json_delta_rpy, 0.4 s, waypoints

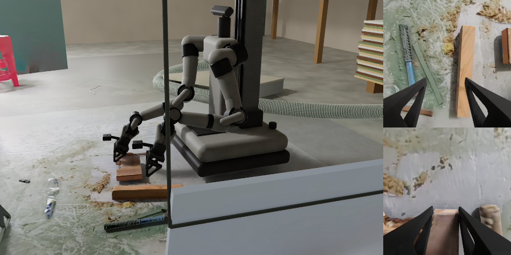R 566 -136 45, 47 -9 -88, -15 -99 2, 43. L 491 292 162, 43 -9 -90, -23 -97 -1, 67. Base. Camera 809 1717 882, -32 -88 -34, -94 34 0

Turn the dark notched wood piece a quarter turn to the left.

{"right": {"position": {"x": -0.8, "y": 2.9, "z": -0.6}, "rotation": {"roll": 0.3, "pitch": 0.2, "yaw": 0.1}, "grip": 0.00}, "left": {"position": {"x": 0.0, "y": -0.1, "z": 0.1}, "rotation": {"roll": 0.0, "pitch": -0.1, "yaw": 0.0}, "grip": 0.76}}
